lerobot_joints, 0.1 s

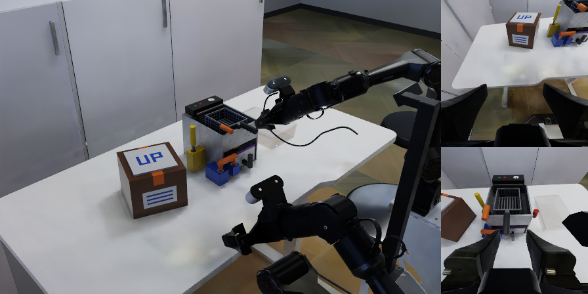R joints 57 94 -73 -56 55 87, 344 -31 189, 79 -3 -61, -4 -100 -1, 46. L joints -4 0 -27 6 69 -5, 94 297 161, 79 8 -61, 2 -99 -10, 100. Camera -366 801 762, 63 -58 -52, -68 -73 0
{"right_j1.pos": 56.7, "right_j2.pos": 94.1, "right_j3.pos": -73.4, "right_j4.pos": -56.2, "right_j5.pos": 54.9, "right_j6.pos": 86.6, "right_grip.pos": 46, "left_j1.pos": -4.3, "left_j2.pos": -0.2, "left_j3.pos": -27.3, "left_j4.pos": 5.7, "left_j5.pos": 69.4, "left_j6.pos": -4.6, "left_grip.pos": 100}

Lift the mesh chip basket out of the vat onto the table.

{"right_j1.pos": 57.9, "right_j2.pos": 96.0, "right_j3.pos": -74.6, "right_j4.pos": -58.5, "right_j5.pos": 55.9, "right_j6.pos": 88.6, "right_grip.pos": 45, "left_j1.pos": -4.3, "left_j2.pos": -0.2, "left_j3.pos": -27.3, "left_j4.pos": 5.7, "left_j5.pos": 69.4, "left_j6.pos": -4.6, "left_grip.pos": 100}
